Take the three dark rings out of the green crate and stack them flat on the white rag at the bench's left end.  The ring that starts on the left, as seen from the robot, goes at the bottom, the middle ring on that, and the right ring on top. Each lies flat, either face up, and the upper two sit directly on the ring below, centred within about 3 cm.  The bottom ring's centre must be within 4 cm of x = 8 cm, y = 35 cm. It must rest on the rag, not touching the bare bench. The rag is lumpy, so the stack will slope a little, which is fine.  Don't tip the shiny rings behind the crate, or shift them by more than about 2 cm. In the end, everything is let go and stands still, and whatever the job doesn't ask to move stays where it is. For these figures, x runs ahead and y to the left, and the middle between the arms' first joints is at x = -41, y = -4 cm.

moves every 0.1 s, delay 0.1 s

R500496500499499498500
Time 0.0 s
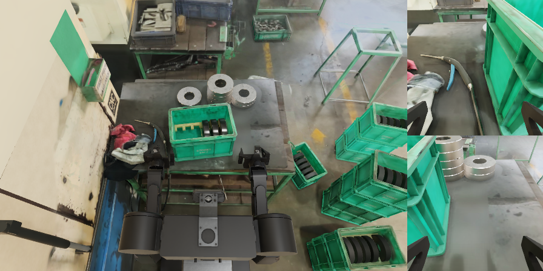C559 R560772393498534594600500502099e573786277 L447774394502536593600501498099e433787278

R498494501498498497500
R500480503498496492500
R502467505497494488500
R503452508499491484491
R501450508498490483491
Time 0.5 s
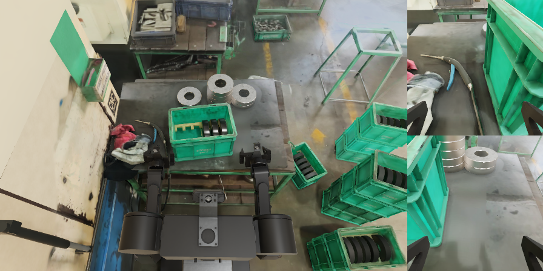C559 R561768393497543590599490508097e578785283 L447774394502536593600501498099e433787278

R501451508497490483491
R500451508497490483500
R500454507497490483493
R501456506497490483495
R498466506496489484494
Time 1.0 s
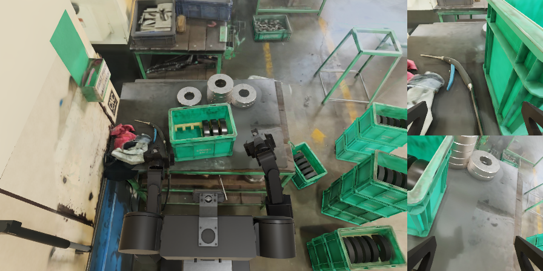C559 R562749396496555584590465527083e594774303 L447774394502536593600501498099e433787278

R497472507497489484500
R496483507495488485495e536459529
R496491508493488486500e538454525
R502494508493489482495
R497494508493488485500
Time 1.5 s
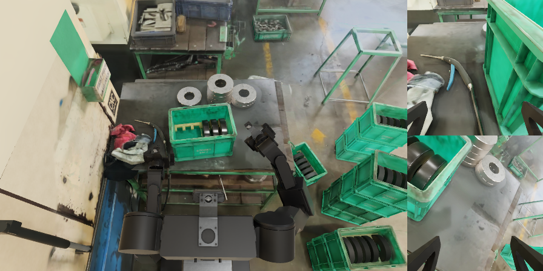C559 R559738398492563577570448549074e609756319 L447774394502536593600501498099e433787278

R494494509493488486495e526448524
R502493509493489484500e528441522
R504493509493489483500
R500494509493489485500
R497495509493489486494e507450521
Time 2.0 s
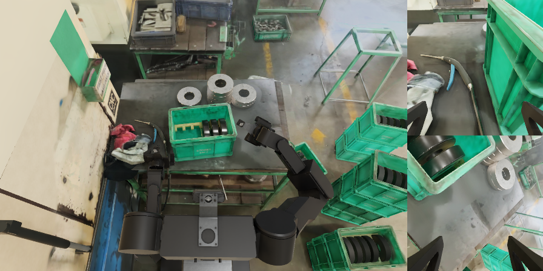C559 R554735400490574566542443570069e619733329 L447774394502536593600501498099e433787278

R502493510494490484494e506447519
R503493510494489484494
R498494510493489486500
R491497512493488489500e489461521
R487496514494486489500
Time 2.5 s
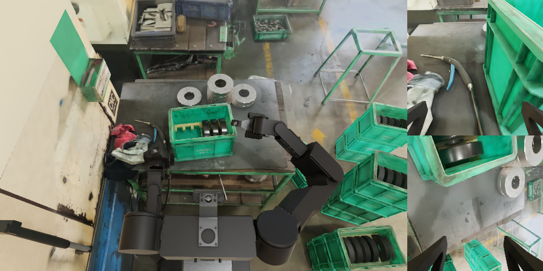C559 R552733403495584555510446584061e619713339 L447774394502536593600501498099e433787278

R480498514493485490500
R472501514492485492500
R473500514493485492495e472464526
R477498515494485492495e472458523
R482495515494485490500
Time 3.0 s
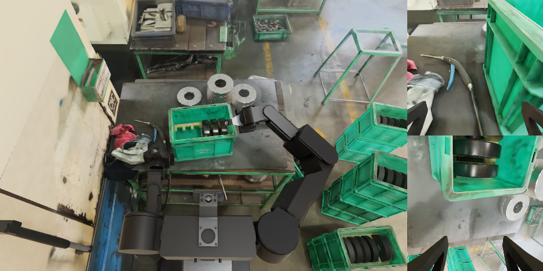C559 R542733407493591541477458588057e609699350 L447774394502536593600501498099e433787278

R477499514493485491500
R474502514493485492500
R474499514493485492500e456468520
R476497516494486492500e454466518
R481493519497486489500
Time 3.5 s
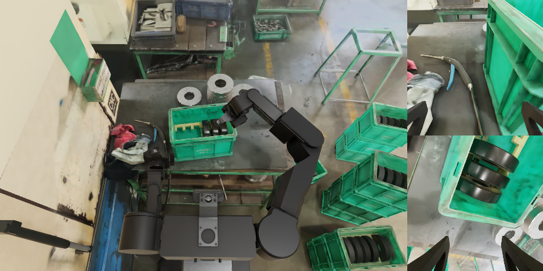C559 R530734411493596526446475580056e593686359 L447774394502536593600501498099e433787278

R478498515494486492494
R476502514493486495494
R481493512495484494495
R480495510496481495500e450456496
R476508503493479496500e445461494
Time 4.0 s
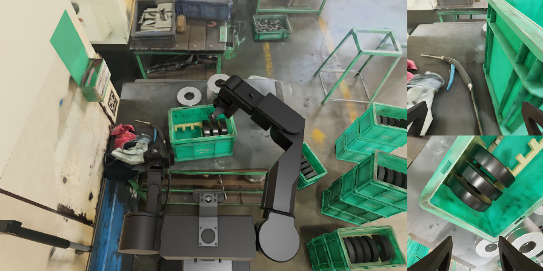C559 R521734419492599513425486565049e571671364 L447774394502536593600501498099e433787278

R486509505496479490500
R488507509496482493500
R491507513496485495500
R489505514496485495500
R486504515496484496500e471517504
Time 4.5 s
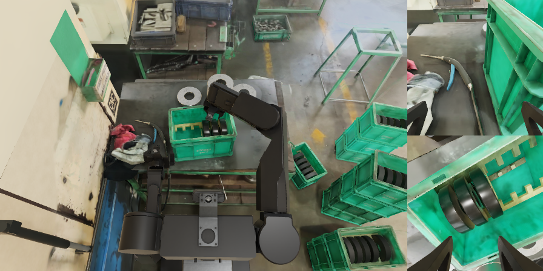C559 R511739420494600496406496533048e550663363 L447774394502536593600501498099e433787278

R484507514496483497494e474524506
R480516510493485501494
R483524508494486498500
R485524509496487498500
R493530508497491498500e485536506
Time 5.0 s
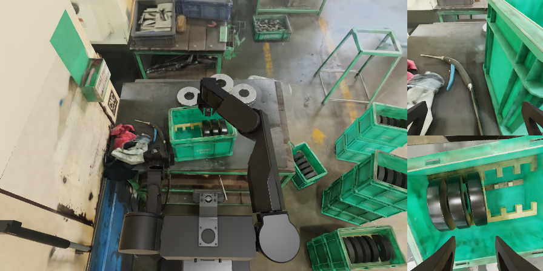C559 R504742424499599485400499502042e538672365 L447774394502536593600501498099e433787278

R499532506498496499500e494534506
R492531500496498504500
R495516500
R495511501501499500500
R495512501501498500500
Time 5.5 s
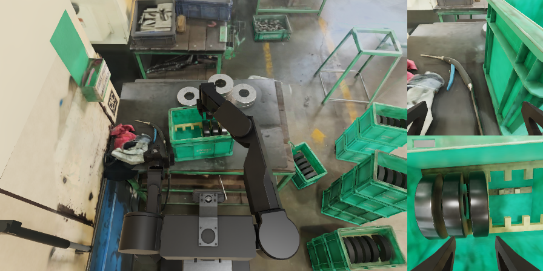C559 R504754426501598480400500494042e534684367 L447774394502536593600501498099e433787278

R496516499499498499500
R496517499e497517501
R495515499500498499500e499514501
R489512496499499504500
R495510498
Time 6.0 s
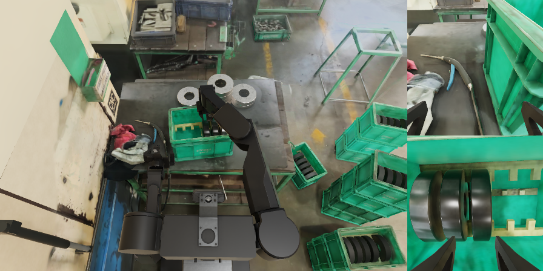C559 R505758427503598480400501490042e534688367 L447774394502536593600501498099e433787278

R496510498499499501500
R496512497
R497511498
R495506498
R495503499
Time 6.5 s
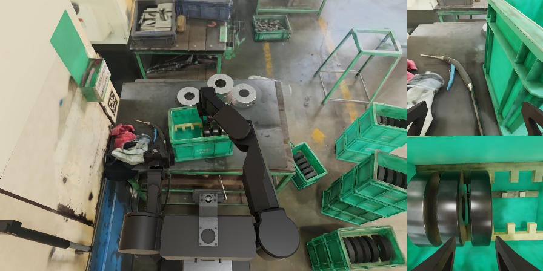C559 R505761426503598479401500490042e534690368 L447774394502536593600501498099e433787278

R495503499
R495503499
R495503499
R495503498
R496503498
R498502499
R499501499
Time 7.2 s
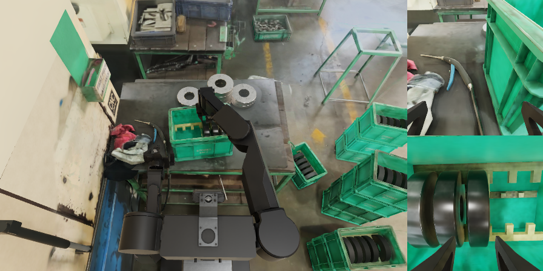C559 R504761426502598479401500490042e533690367 L447774394502536593600501498099e433787278

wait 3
R500503500
R499506501501499500500
R498513500502499500500
R497518500502498500500
R498518497
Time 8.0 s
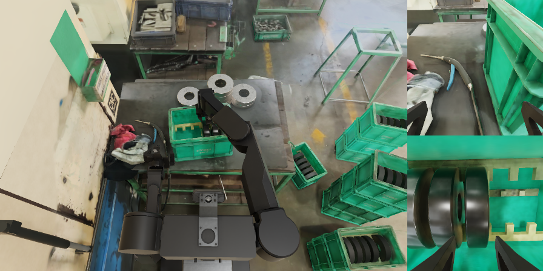C559 R503764427502598482401500489042e533692367 L447774394502536593600501498099e433787278

R498516497
R500513499
R501511500
R502513499
R502513499
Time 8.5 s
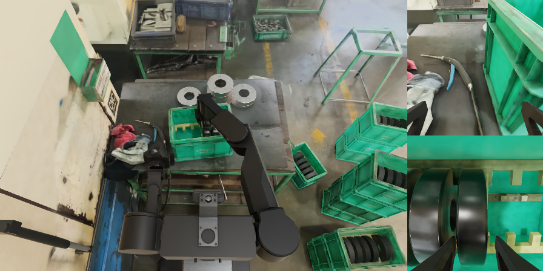C559 R502771425501598481401499487042e532696367 L447774394502536593600501498099e433787278

R502510499
R503508500e503506501
R502506501e503505501
R499508498
R503508500
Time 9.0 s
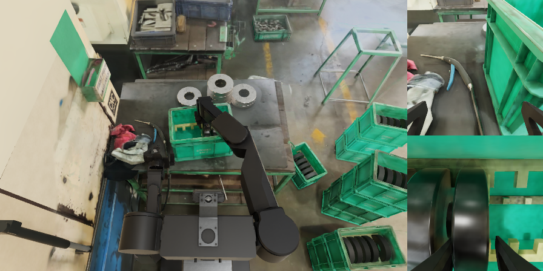C559 R502776425502598482401500486042e532699368 L447774394502536593600501498099e433787278

R503507501
R503506501
R501504501501500499494
R501502500501500499494
hold
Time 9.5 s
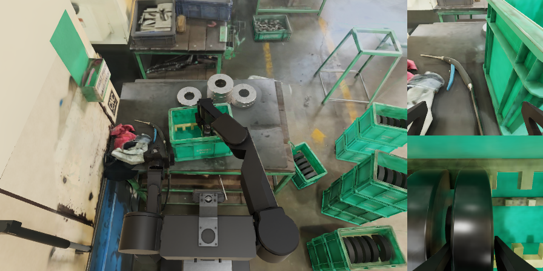C559 R502778425502598482401500488038e532701367 L447774394502536593600501498099e433787278

hold
hold
hold
hold
hold
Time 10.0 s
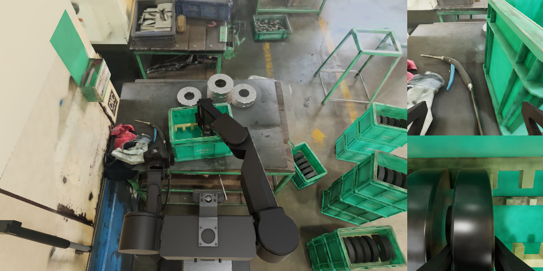C559 R502778425502598482401500488036e532701367 L447774394502536593600501498099e433787278

hold
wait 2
R500500500500500500464
R500500500500500500464
R499500500500499500470
R500500500500499500470
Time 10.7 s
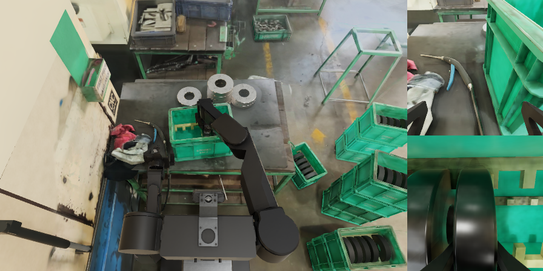C559 R503778425503598483401501488031e532701367 L447774394502536593600501498099e433787278

R500500500500500500470
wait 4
R500492505501500501490
R500484509503501501490
R501485509503501500490
R500488507
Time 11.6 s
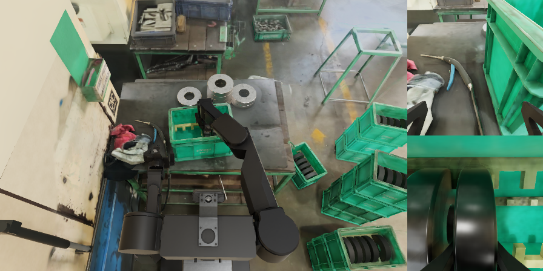C559 R503778425503598483401501487031e533701368 L447774394502536593600501498099e433787278

R500488507
R501488507
R501488507
R500488507
R500488507
R500489507
R500489507
R500489506
R500489507
R500489506
R500490506
R500490506
R500490506
R500490506
R500491506
R500491506
R500491505
R500491505
R500491505
R500491505
R500491505
R500491505
R499489505
R499488505
R499487505
R498487505
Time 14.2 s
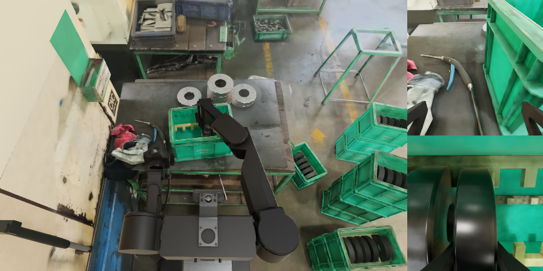C559 R503778425503599484401501487031e533701368 L447774394502536593600501498099e433787278

R498485505
R498484504502500501490
R498483504
R499483503
R500481504
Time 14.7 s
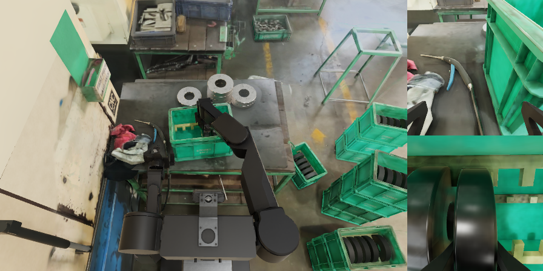C559 R502777425503599485401501488031e533700368 L447774394502536593600501498099e433787278

R500480504
R500478504
R500478504
R499477504502500503490
R499477504502500503490
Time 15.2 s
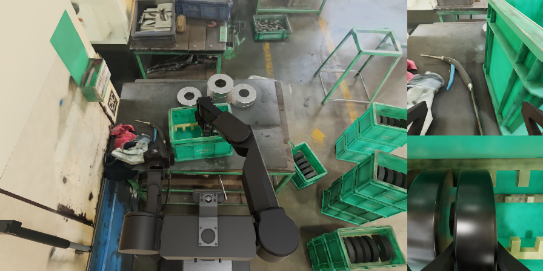C559 R502774425504599485401502488031e535697368 L447774394502536593600501498099e433787278

R497477502501500503490
R498476503
R499477504501500503490
R498476503501500503490
R498476503502500503490
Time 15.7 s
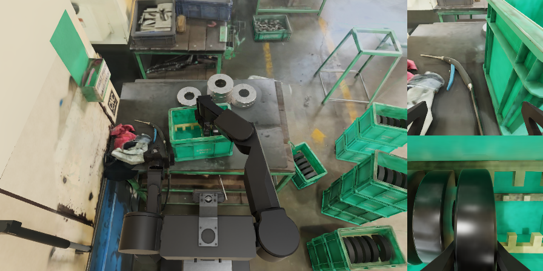C559 R502770424504599486401502488031e537694368 L447774394502536593600501498099e433787278

R498475503502500503490
R498476503501500503490e505482499
R498476504501500503490e504482499
R500476504
R501477505
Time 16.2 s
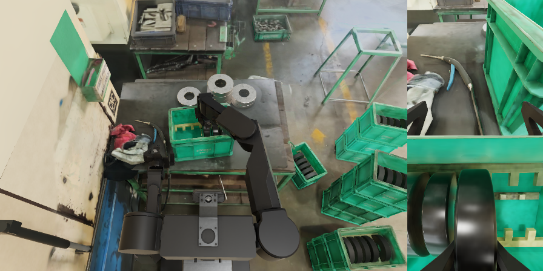C559 R502766424502599486401501487031e539690368 L447774394502536593600501498099e433787278

R500500500500500500490
R500500500500500500490
R500504501
R500508502
R500513502
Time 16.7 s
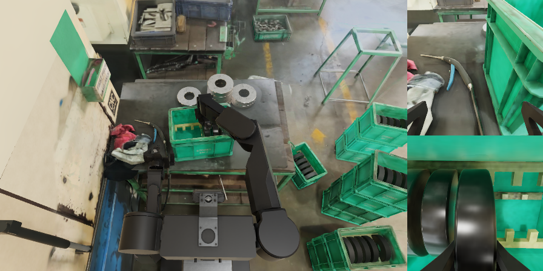C559 R503767424503599487401501486031e538690368 L447774394502536593600501498099e433787278

R500518502
R500521501
R500525503
R500528501
R500527497
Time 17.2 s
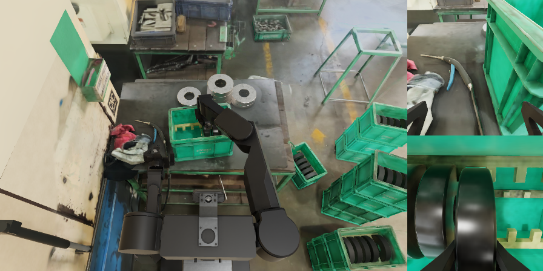C559 R503771426503599488401501486032e536693368 L447774394502536593600501498099e433787278

R500524499
R500527499
R500525497
R499519498
R500519497
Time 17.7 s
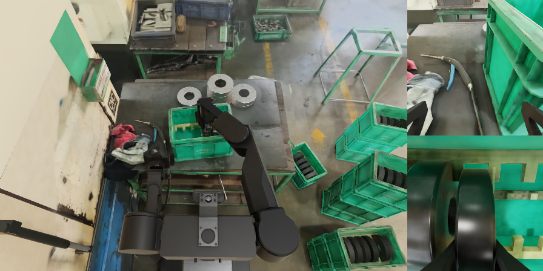C559 R503777427503599488401501486031e533698368 L447774394502536593600501498099e433787278

R500519495
R500519494
R500519493
R500519493
R500518493
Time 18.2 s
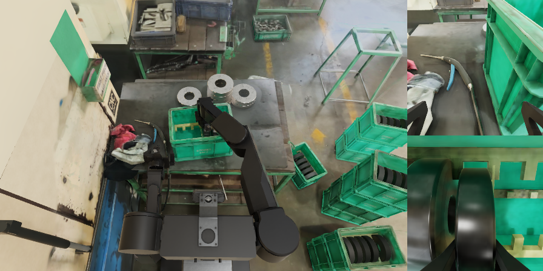C559 R502777427503599488401501486031e532699367 L447774394502536593600501498099e433787278

R500518493
R501518492
R501517491
R501513492
R500513492
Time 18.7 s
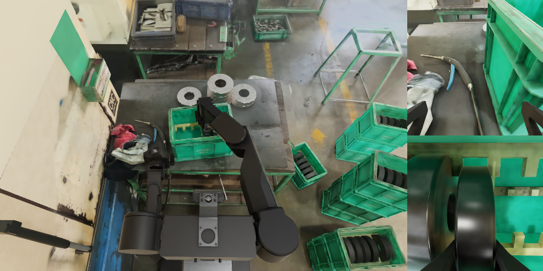C559 R502777428503599489401501487031e532699367 L447774394502536593600501498099e433787278

R501513492
R500513492
R500512489497500500490
R501512487497500500490
R501511483496498501490
R498511479495497501490
R499512479494497501490
R497511479494497501490
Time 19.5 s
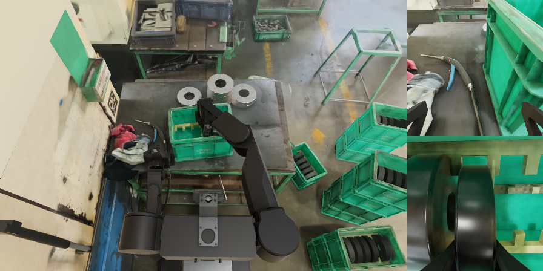C559 R502777428502600493401501489031e534698368 L447774394502536593600501498099e433787278

R497511477493497501490
R497511476493497501490e515505503
R497511474492497501490e516505503
R499512473492498501490
R498511476492498502490
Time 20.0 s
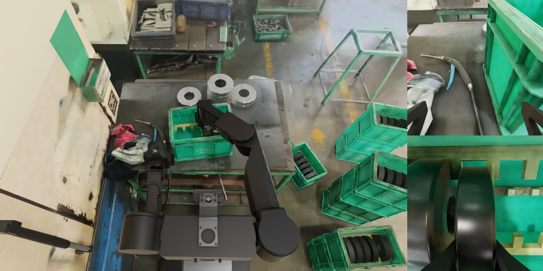C559 R502777426503600494401502488031e538697369 L447774394502536593600501498099e433787278

R496512478492497502490
R496512479492497501514
R496512479492497501509
R497512480492497501508
R499507487495498501500
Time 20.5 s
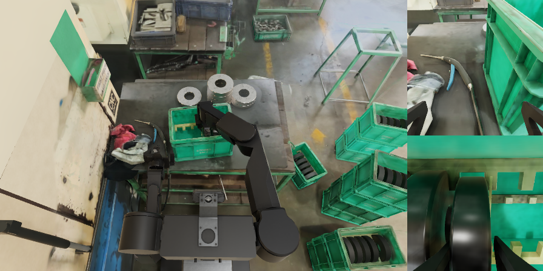C559 R502778423502599489401500487040e540697369 L447774394502536593600501498099e433787278

R499502493
R498500496
R499500498
R499500498
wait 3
R499496502
R499493506
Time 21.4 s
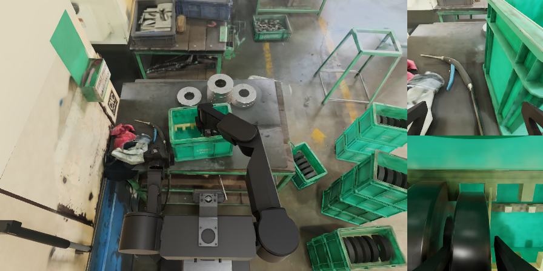C559 R502780420501599486401499486040e540698369 L447774394502536593600501498099e433787278

R500488513
R499483519502503499500
R497480523503504499500
R497478525504503499500
R498480523505503499500
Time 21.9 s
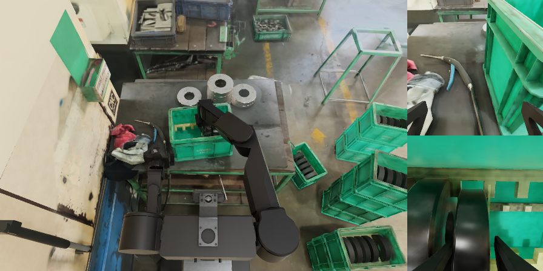C559 R502776422501598481401498485040e537698368 L447774394502536593600501498099e433787278

R499483520505503499500
R500487514504502499500
R500490512504502499500
R500492509504501499500
R500492509504502498500
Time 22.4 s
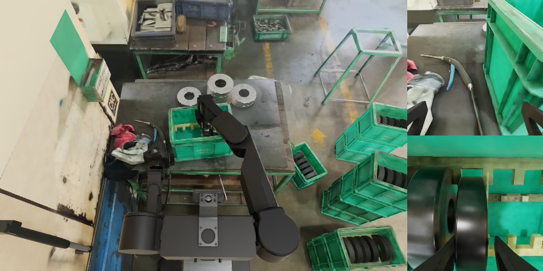C559 R502773426500598481401498486040e532698367 L447774394502536593600501498099e433787278

R499492507503501498500
R499493508504501499500
R500494506503501500500
R501495504
R501497503
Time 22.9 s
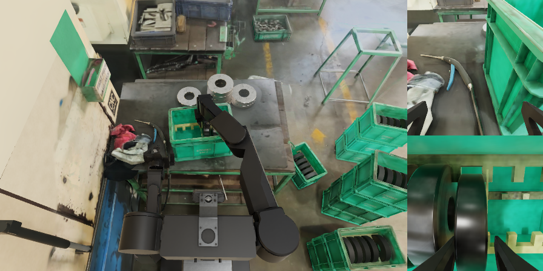C559 R502773426501598483401499487040e531698367 L447774394502536593600501498099e433787278

R501498502
R500498502
R500498502
R501498502
R500498501
R501498501
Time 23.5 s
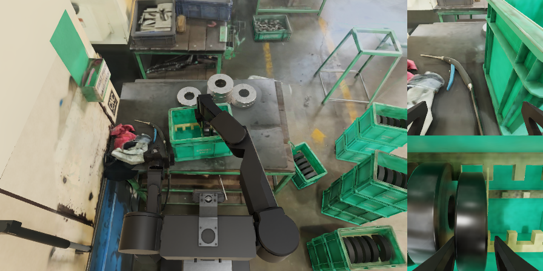C559 R502773427501599483401499487040e531698367 L447774394502536593600501498099e433787278

hold
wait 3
R501501500
R501505500
R501505500
R501505499
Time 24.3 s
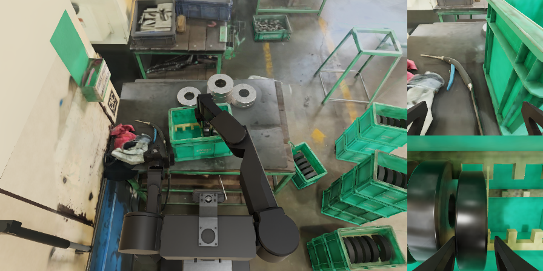C559 R502772427501599484401499487040e531698367 L447774394502536593600501498099e433787278

R501505498
R501506498
R501506498
R501506498
R501503499
R501502499
R501502500
R500502499
R501502499
R500502499
R500502499
R500502499
R500502499
R500502499
R500502499
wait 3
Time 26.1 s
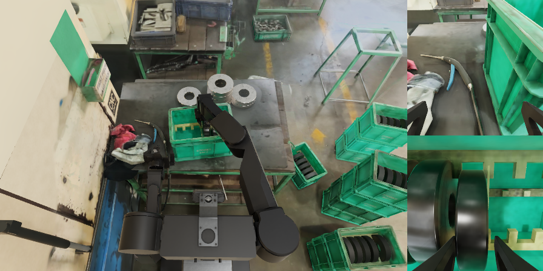C559 R502773428501599484401499487040e531698367 L447774394502536593600501498099e433787278

hold
R500502500500500500468
R500504500501500500468
R499508499501500500490
R499510499501499500490
R499511498501499500490
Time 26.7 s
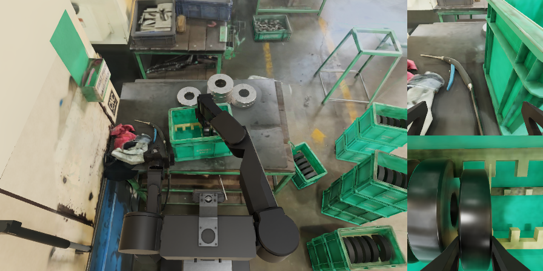C559 R502773428502599485401500488031e531699367 L447774394502536593600501498099e433787278

R499514496501499501514
R499517495
R498517490498498500500
R501510495
R501505497
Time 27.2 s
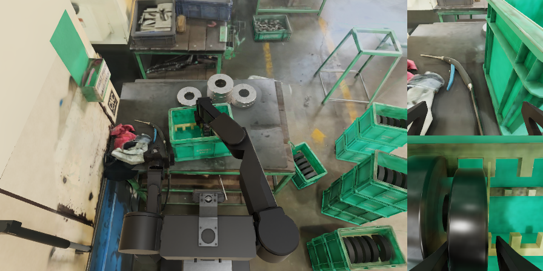C559 R501777428502599488401501488044e531701367 L447774394502536593600501498099e433787278

R501504497499499501492
R501504497499499501492
R501504497499499501495
R499504496
R499503496
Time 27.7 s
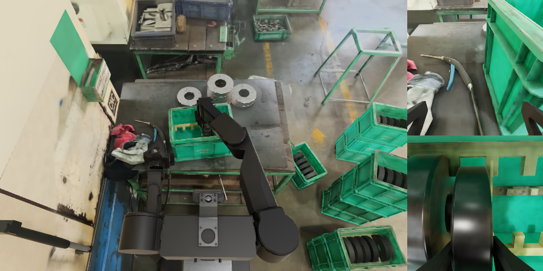C559 R502778428502599489401501488036e531701367 L447774394502536593600501498099e433787278

R499503496
R499502497
R499501498
R499501498
hold
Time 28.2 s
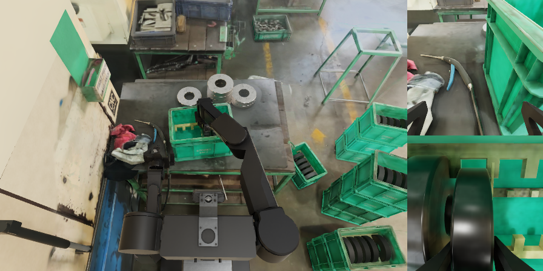C559 R502778428502599488401501487037e532701367 L447774394502536593600501498099e433787278

hold
R499501499500500500464
R499500500500500500464
R498500499500499500470
R500500500500500500470
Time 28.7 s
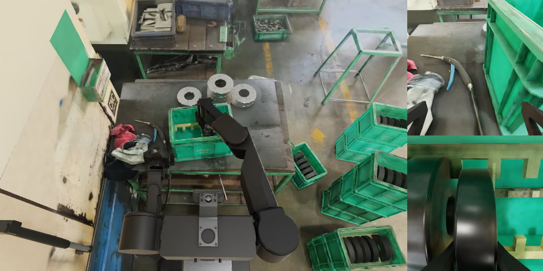C559 R502778428502599488401500488031e532701367 L447774394502536593600501498099e433787278

R500500500500500500470
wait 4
R500492503501500500490
R500484507503500500490
R500484507503499500490
R499487505
R500488506
R501488506
R500488506
